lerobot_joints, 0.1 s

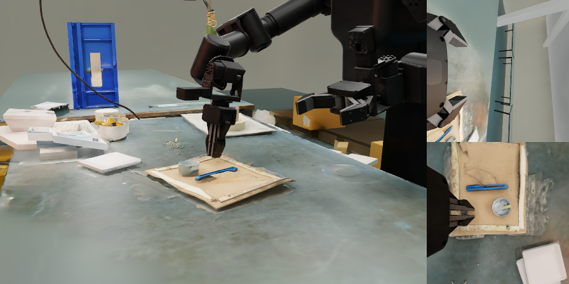R joints -67 -4 75 -52 -123 55 -63, 491 37 46, 15 4 -99, 26 -97 0, 11. L joints 27 22 23 -136 34 32 13, 429 400 201, 95 19 -25, 19 -98 1, 107. Camera 860 1074 346, -32 -91 -24, -94 33 0
{"right_j1.pos": -66.5, "right_j2.pos": -3.5, "right_j3.pos": 74.6, "right_j4.pos": -51.7, "right_j5.pos": -122.9, "right_j6.pos": 54.5, "right_j7.pos": -63.2, "right_grip.pos": 10, "left_j1.pos": 26.5, "left_j2.pos": 21.8, "left_j3.pos": 22.5, "left_j4.pos": -135.5, "left_j5.pos": 33.9, "left_j6.pos": 32.3, "left_j7.pos": 13.4, "left_grip.pos": 100}

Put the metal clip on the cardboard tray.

{"right_j1.pos": -66.5, "right_j2.pos": -2.8, "right_j3.pos": 75.3, "right_j4.pos": -50.2, "right_j5.pos": -121.5, "right_j6.pos": 54.3, "right_j7.pos": -61.2, "right_grip.pos": 0, "left_j1.pos": 26.5, "left_j2.pos": 21.8, "left_j3.pos": 22.5, "left_j4.pos": -135.5, "left_j5.pos": 33.9, "left_j6.pos": 32.3, "left_j7.pos": 13.4, "left_grip.pos": 100}
